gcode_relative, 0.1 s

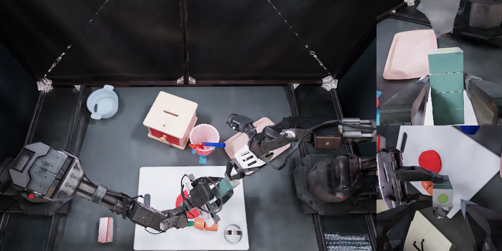R -12 -150 189, -25 43 -87, 45 -74 -50, 60. L -32 -123 129, 48 -83 -27, -87 -50 -2, 36. Camera -230 -25 937, 45 2 -89, 0 -100 -2

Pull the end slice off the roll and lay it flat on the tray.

T1 G91 G1 X-0.6 Y1.4 Z-2.9
T2 G91 G1 X0.4 Y0.0 Z0.2 A0.0 B0.0 C0.0 S0.4
